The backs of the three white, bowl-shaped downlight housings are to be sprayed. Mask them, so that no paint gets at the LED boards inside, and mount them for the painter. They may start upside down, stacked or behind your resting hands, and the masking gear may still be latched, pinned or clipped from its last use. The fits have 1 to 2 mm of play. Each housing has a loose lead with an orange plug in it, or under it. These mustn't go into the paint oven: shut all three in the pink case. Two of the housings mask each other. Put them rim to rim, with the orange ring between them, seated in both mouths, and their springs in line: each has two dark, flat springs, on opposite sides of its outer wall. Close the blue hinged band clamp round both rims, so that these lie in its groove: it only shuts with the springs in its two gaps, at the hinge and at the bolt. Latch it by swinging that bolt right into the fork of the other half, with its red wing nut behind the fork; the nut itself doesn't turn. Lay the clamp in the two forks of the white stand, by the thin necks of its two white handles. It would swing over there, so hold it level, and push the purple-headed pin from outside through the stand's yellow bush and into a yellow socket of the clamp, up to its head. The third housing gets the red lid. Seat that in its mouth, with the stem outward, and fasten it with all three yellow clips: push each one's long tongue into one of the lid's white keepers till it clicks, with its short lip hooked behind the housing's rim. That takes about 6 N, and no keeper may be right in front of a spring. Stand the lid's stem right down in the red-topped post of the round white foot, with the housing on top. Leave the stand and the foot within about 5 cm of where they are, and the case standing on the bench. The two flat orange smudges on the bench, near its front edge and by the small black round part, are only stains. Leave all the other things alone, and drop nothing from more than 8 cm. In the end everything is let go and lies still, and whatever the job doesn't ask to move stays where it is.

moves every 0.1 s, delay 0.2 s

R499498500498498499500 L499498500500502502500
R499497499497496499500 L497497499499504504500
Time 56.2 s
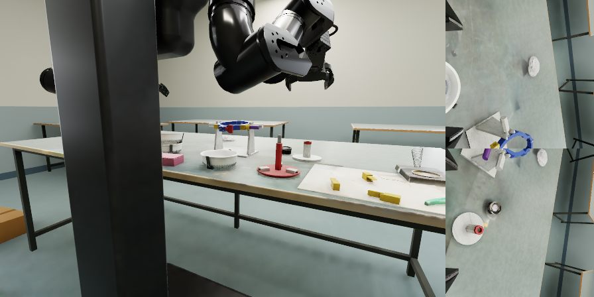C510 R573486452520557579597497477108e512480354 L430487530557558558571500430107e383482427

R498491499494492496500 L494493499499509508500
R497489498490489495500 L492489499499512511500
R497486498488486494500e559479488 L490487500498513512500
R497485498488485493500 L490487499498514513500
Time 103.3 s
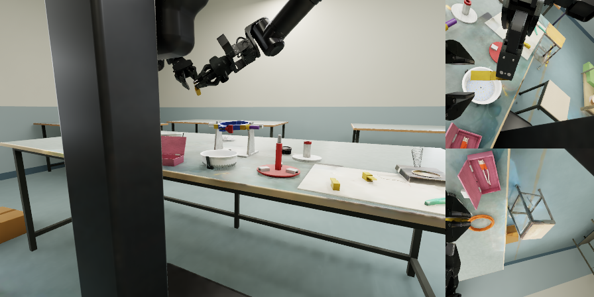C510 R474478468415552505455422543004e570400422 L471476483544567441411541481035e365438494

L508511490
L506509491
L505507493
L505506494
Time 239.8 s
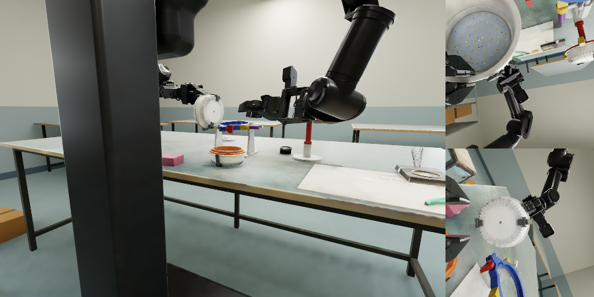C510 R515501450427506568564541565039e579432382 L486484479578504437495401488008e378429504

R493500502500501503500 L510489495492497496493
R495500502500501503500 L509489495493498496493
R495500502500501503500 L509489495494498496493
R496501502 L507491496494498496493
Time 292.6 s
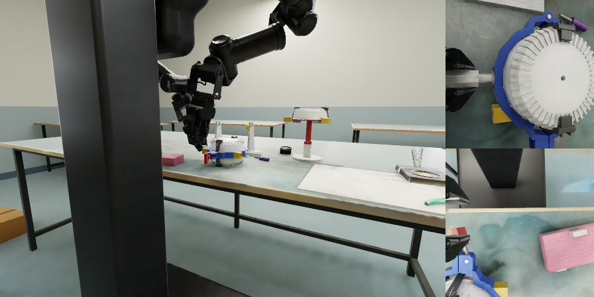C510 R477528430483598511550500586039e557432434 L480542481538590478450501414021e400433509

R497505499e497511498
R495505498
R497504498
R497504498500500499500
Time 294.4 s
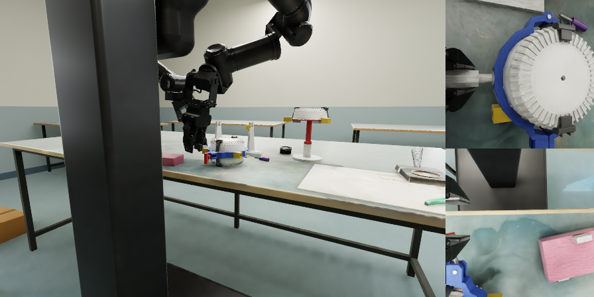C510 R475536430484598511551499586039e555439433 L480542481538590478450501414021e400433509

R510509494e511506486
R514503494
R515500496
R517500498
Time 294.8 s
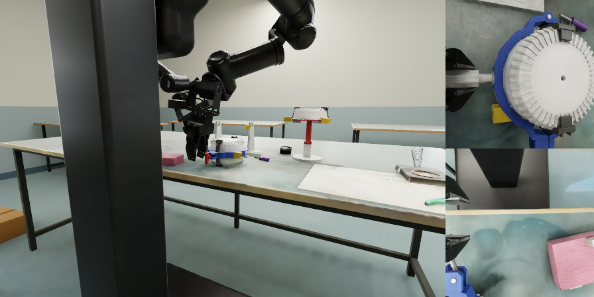C510 R479540428483598510551500586039e558441428 L480542481538590478450501414021e400433509

R517500501
R517500502
R517500503
R517500502
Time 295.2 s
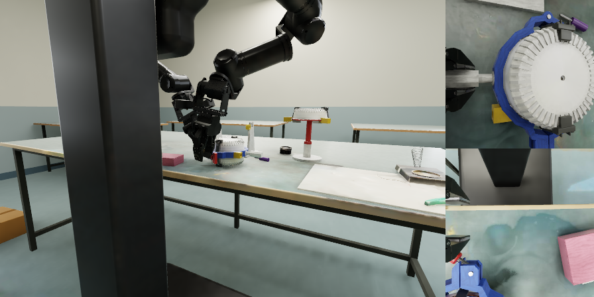C510 R485540428483598510550500586039e562438425 L480542481538590478450501414021e400433509

R517499502
R517499503
R515499504
R514500504
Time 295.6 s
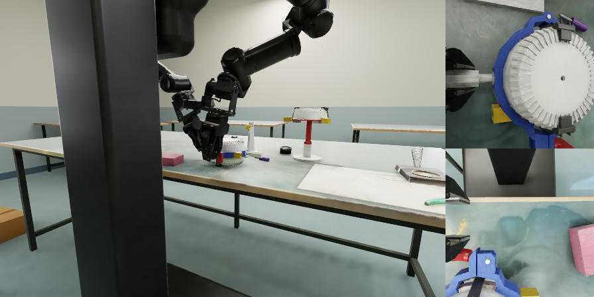C510 R492540429483598510550500586039e566435422 L480542481538590478450501414021e400433509

R508500503
R504500503
R502497502
R502495502
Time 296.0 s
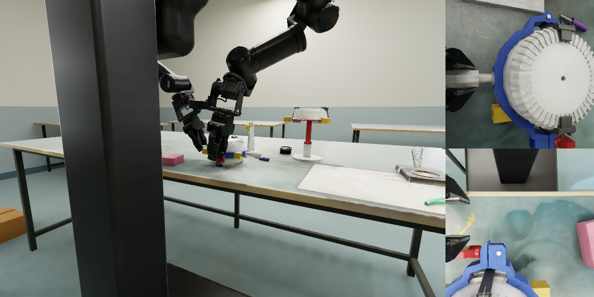C510 R494540429483598509550501586039e567433421 L480542481538590479450501414021e400433509

R501485502
R500475502
R500475503
R501480504
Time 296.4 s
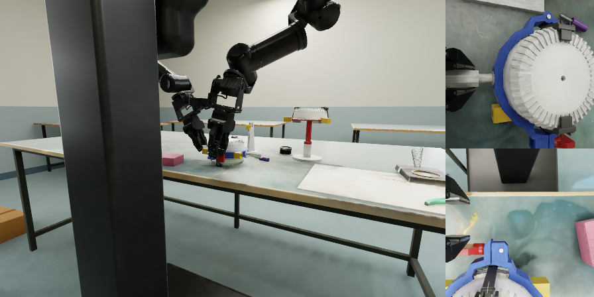C510 R494535429484598509551501586039e568431421 L480542481538590479450501414021e400433509

R501489503
R500496502
hold
hold
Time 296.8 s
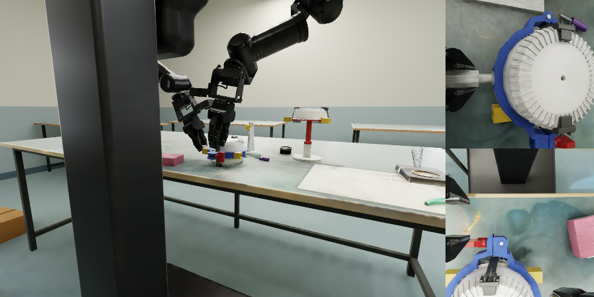C510 R495530430484598510551500586039e570426420 L480542481538590478450501414021e400433509

hold
R505498502500500501500
R510496505501500502500
R522494512503500503500
R529493515503500504500
R527495513502501503500
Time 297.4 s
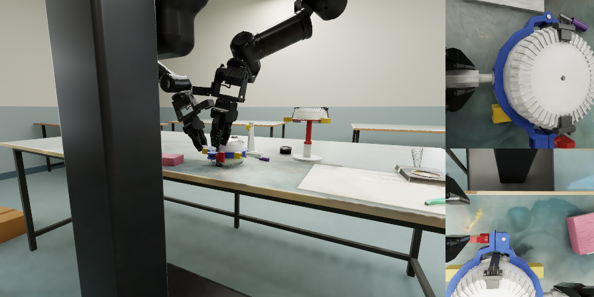C510 R500529433479597511550500587039e573423414 L480542481538590478450501414021e400433509

R527497514503501503500
R530499516503500504500
R533500516503501504500
R533503516503501504500
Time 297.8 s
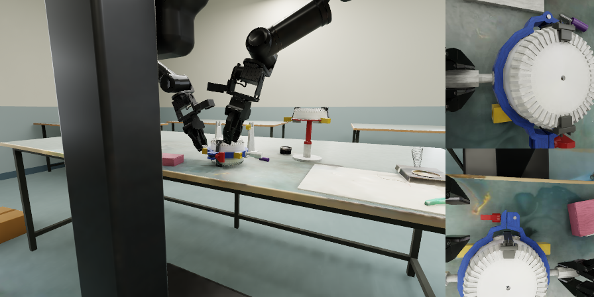C510 R510528439473595515549500587039e579417403 L480542481538590478450501414021e400433509

R534507516503501504500
R533508515503501504500
R528509512502501503500
R522508510502501502500
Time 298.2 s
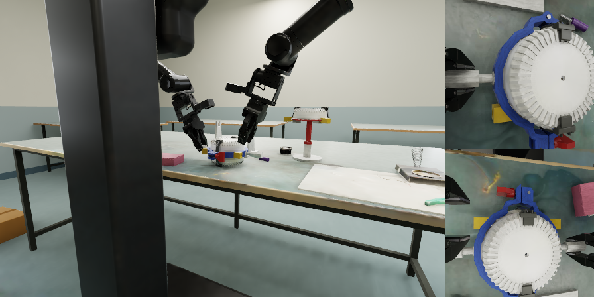C510 R521530444467593519549500587039e581414395 L480542481538590478450501414021e400433509

R517507508501501502500
R513507504501500502500
R511506503
R509505502500500501500
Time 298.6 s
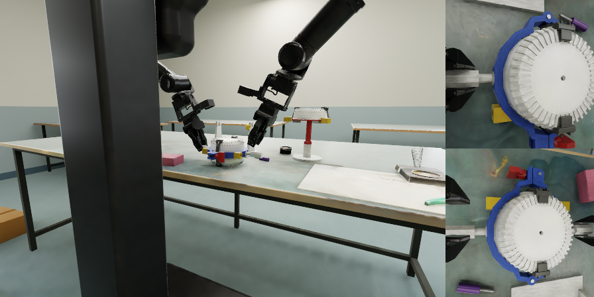C510 R528532448464591521550499587039e581415392 L480542481538590478450501414021e400433509

R505503501
R504503501
R504503501500500501500
R505503502e500504496
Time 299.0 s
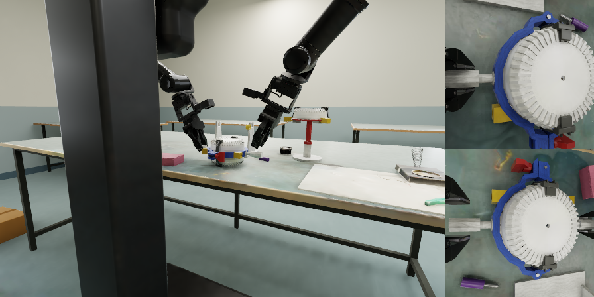C510 R530533449464591522550499587039e581416391 L480542481538590478450501414021e400433509

R505503502500500501500
R504503502
R504502501
hold
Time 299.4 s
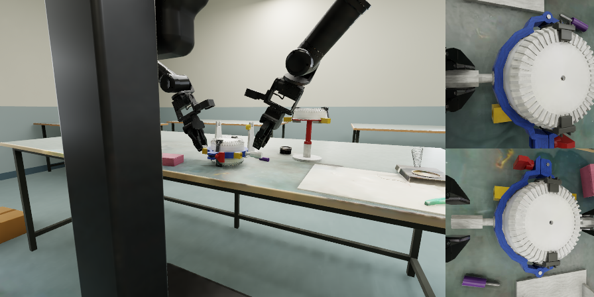C510 R532535449462590522550500587039e581417390 L480542481538590478450501414021e400433509

hold
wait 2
R499503501
R498505501
R495510502501500501500
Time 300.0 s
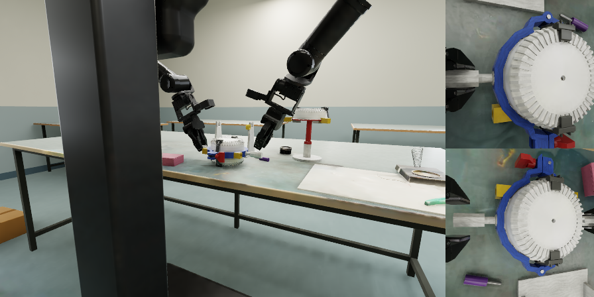C510 R533535450462590522550500587039e581417391 L480542481538590478450501414021e400433509

R494513503
R495511501
R495509502
R496508502
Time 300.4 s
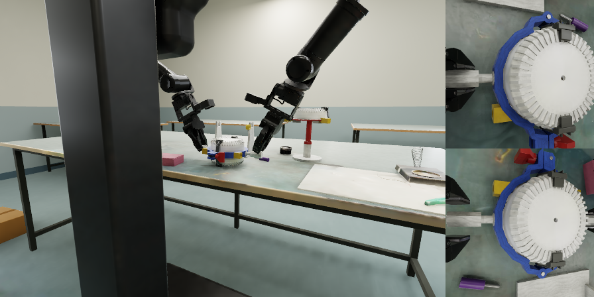C510 R531539450462590523550500587039e581420393 L480542481538590478450501414021e400433509

R496507502
R497506501
R497505502
R497504501
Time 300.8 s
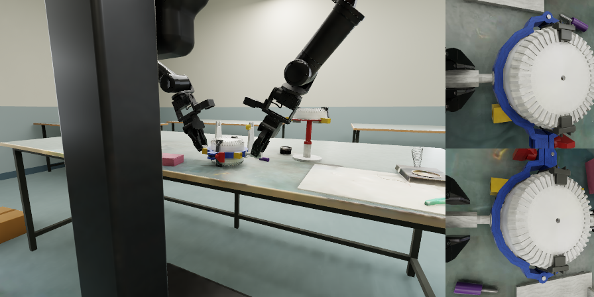C510 R530542451462590523550500587039e580422396 L480542481538590478450501414021e400433509

R497504501
R497505501
R498504501
R499502501500500500460
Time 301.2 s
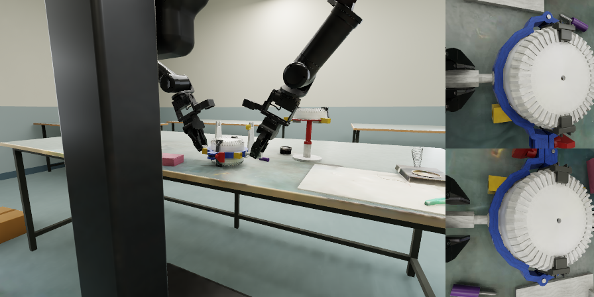C510 R529544452462590523550500587039e580423397 L480542481538590478450501414021e400433509

R499500501500500500460
R499500501500500500471
R499500501500500500480
R499500501500500500480
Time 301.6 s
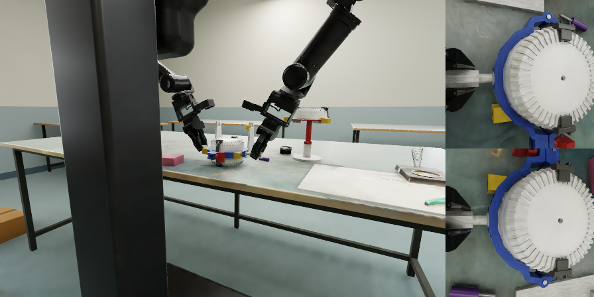C510 R529544452462590523550500587021e579423397 L480542481538590478450501414021e400432509

R499500501500500500480
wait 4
R499497500 L500497500
R500494501 L500494501
R500484502 L500484502
R500476504 L500476504
R501467509 L501468510
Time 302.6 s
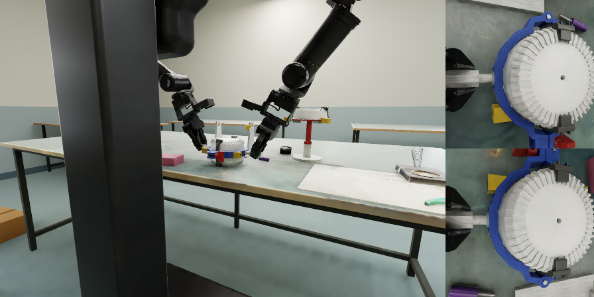C510 R529540452462590522550500587021e580421396 L479539481537590478450500414021e398429509

R502463513 L502464513
R502461519 L502462519
R502461523 L503462523500500498490
R503463527501500499490 L504465527
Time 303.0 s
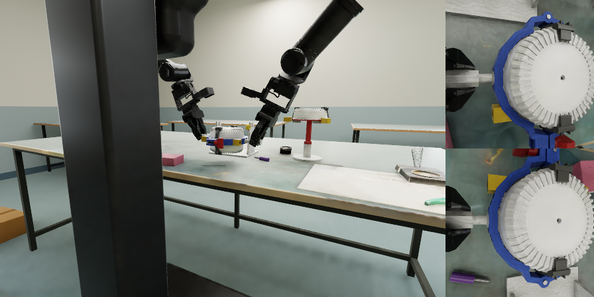C510 R529527457461590521550501587021e581414395 L479525486537590477449499414021e394422510

R504465530 L504467530
R505469534 L505471534
R506473537 L507474537
R507479539501500499490 L508481538
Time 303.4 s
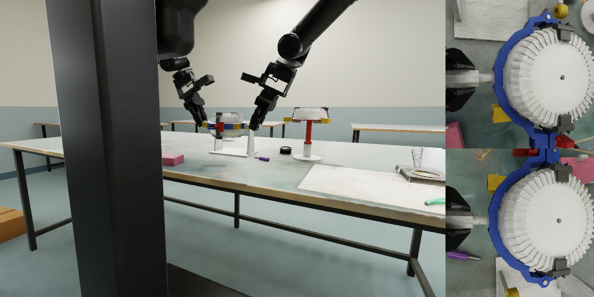C510 R530515468462590521550501586021e580408399 L480513497538589477449499414021e390415510

R508483539 L508485539
R506489527 L506490527
R506492527 L507493527
R507494532 L508496532
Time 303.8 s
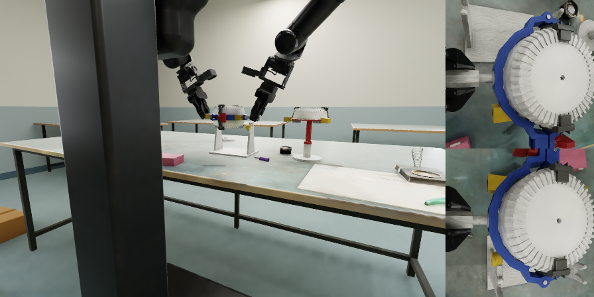C510 R532510479463590521550500587021e578406406 L482509509539589477449500414021e391412511

R507495528 L507497528
R507499526 L507500527500500499490
R507501527 L507502528
R507501526500500499490 L507502527
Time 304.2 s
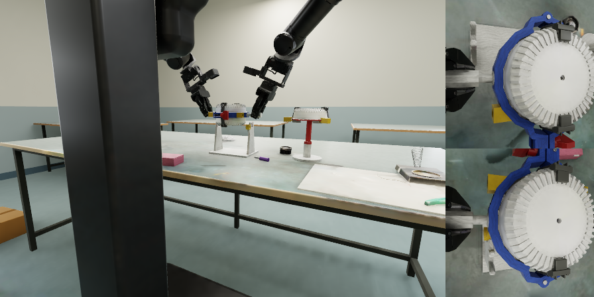C510 R535509491462590521550500587021e575406413 L485508521539589477449500414021e395413511

R506502521 L506503521
R505503517 L506504518
R505502515 L505503515
R504501512 L504502512
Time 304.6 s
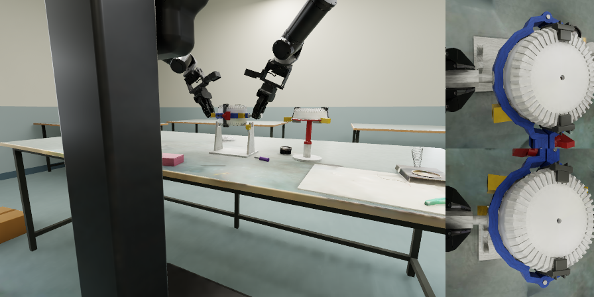C510 R537510499463591521550500587021e573408419 L487509528539589477449500414021e398414512

R504501510e498507504 L504501511
R504501508e498507502 L504501509
R502500505 L502500505
R502500504 L502500504
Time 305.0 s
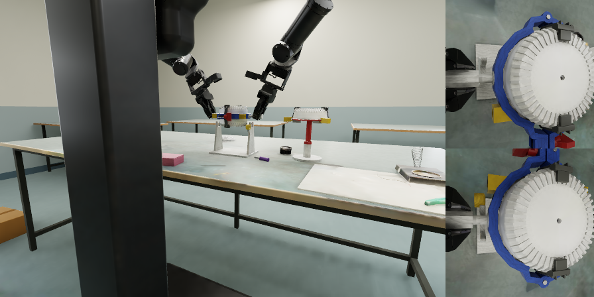C510 R538511503463591521550500587021e571410421 L489510532539589477449500414021e401415512

R502499504 L502500505
R503500505 L503500505
R503500505 L503501505
R502500505 L503501506
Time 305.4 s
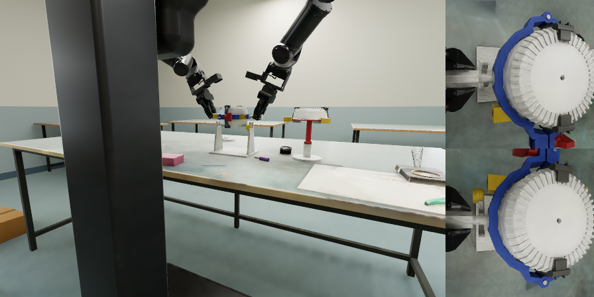C510 R538511504463591521550500587021e570411423 L489510534539589477449500414021e402416512

R502499504 L502500504
R501499502 L501499502
hold
hold
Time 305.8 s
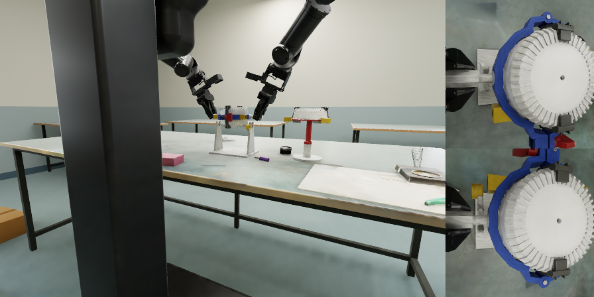C510 R539511505463591521550500586021e570412424 L489510535539589477449500414021e403417512

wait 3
R501501500 L501502500
R501504500 L501504499
R501509500 L501509498
R502512499 L501512498500499499490
R501514499 L501515498
R501515499 L500515498
